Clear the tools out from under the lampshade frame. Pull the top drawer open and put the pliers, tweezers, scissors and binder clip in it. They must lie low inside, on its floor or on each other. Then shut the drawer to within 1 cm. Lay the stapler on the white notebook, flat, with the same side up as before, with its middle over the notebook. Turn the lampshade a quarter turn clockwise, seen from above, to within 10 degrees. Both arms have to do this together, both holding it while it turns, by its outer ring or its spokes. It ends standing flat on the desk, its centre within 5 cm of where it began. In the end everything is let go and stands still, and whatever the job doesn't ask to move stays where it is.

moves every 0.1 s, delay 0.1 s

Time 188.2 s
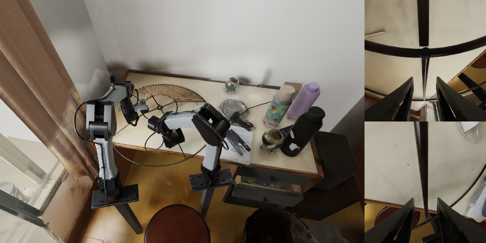C551 R494730400522591534590468528044 L435728432509599505546500411044

R492469493 L501472501502503498500
R484448491 L500453506505503498500
R477433492504500505500 L499440510507503497500
R480446497505502507500 L499454510508503497500
R485467501505502508500 L501473511509504497500
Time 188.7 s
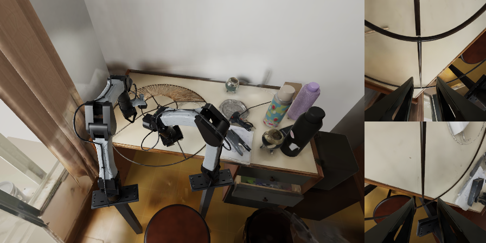C551 R491717396526591532588464532044 L434715430508600501548497412044

R494484502503502506500 L503488506506504497500
R497487501502501504500 L503488505505505497500
R497487501502501504500 L503488505505505497500
R497487501502500504500 L503489506506505497500
R497487501502500504500 L503490506506504497500
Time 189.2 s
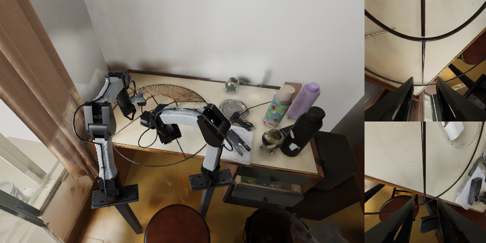C551 R490714396524591533589465530044 L433713431508600502548498412044

R497487501502500504500 L503490506506504497500
R497487501503500504500 L503490505505505497500
R497487501503500504500 L504490505505505497500
R497488501502500503500 L503490505505505497500
R497489501502500502500 L503490506506504497500
R497489502502500503500 L504490506506505497500
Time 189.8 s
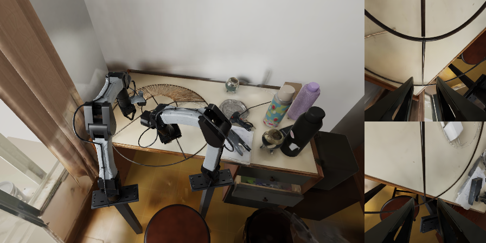C551 R490714396524591533589466529044 L433713431508600502548498412044

R497490502502500503500 L503490505505505497500
R497490502502500503500 L503490505505505497500
R497490502502500503500 L503490505505505497500
R497490502502500503500 L504490506506504497500
R497490502502500503500 L503490506506504497500
R497490502502500503500 L503490505505505497500
R498492501 L503490505505505497500
R499495501 L503490505505505497500
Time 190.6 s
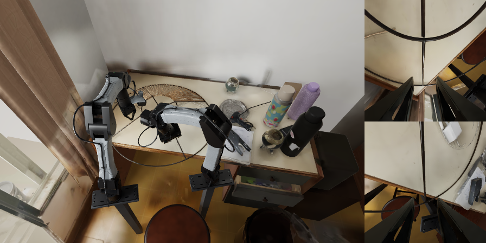C551 R489712396522591534590468529044 L433713431508600502548498412044

R500498500 L504490506506504497500
L504490506506504497500
L503490505505505497500
L503490505505505497500
L504490505505505497500
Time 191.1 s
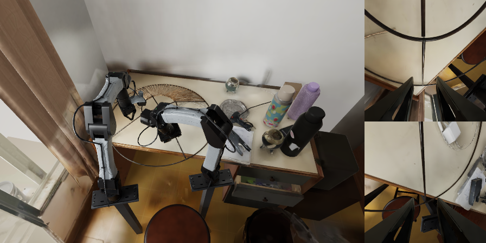C551 R489711396521591535590468529044 L433713431508600502548498412044

L504490506506504497500
L504490506506504497500
L503490505505505497500
L503490505505505497500
L504490505505505497500
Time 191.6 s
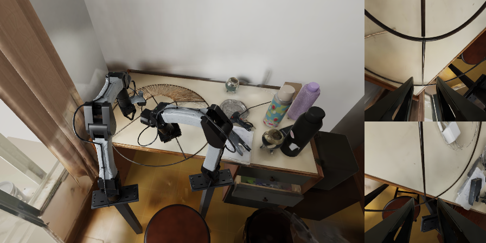C551 R489711396521591535590468529044 L433713431508600502548498412044

L504490506506505497500
L503490506506504497500
L503490505505505497500
L503490505505505497500
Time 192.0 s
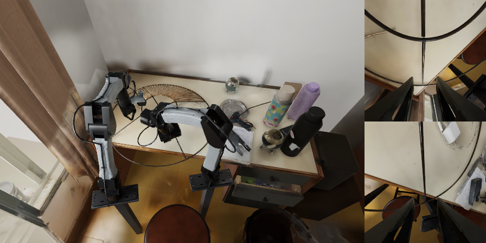C551 R489711396521591535590468529044 L433713431508600502548498412044

done
